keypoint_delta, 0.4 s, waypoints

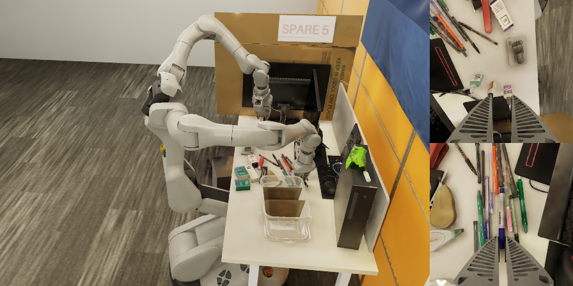R 422 1229 1452, 2 98 22, 99 -5 14, 13. L 261 1050 1787, 12 94 32, -94 1 34, 37. Base. Camera 1245, 0 56 83, 100 0 0

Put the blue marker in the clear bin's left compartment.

R499491499509500501491501499 L500500500496500501504500499
